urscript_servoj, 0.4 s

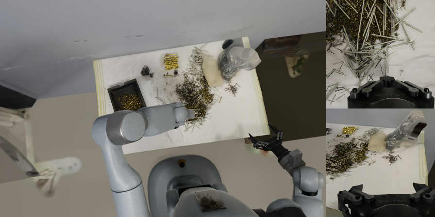R joints -121 72 70 134 19 -33 -38, 290 -342 149, 75 22 -62, 28 -96 -1, 102. L joints -37 -83 118 -96 -90 34 10, 393 51 18, 1 0 -100, -100 -1 -1, 1. Camera 276 117 1230, 16 -2 -99, -14 -99 0
servoj([-2.1192, 1.2493, 1.2274, 2.3378, 0.3267, -0.5783, -0.6658]) # right
rq_move(0) # right
servoj([-0.6528, -1.4551, 2.0666, -1.6723, -1.5691, 0.5910, 0.1798]) # left
rq_move(252) # left

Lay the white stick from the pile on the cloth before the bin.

servoj([-0.7184, -1.4224, 2.0720, -1.7266, -1.5618, 0.5931, 0.2092]) # left
rq_move(255) # left
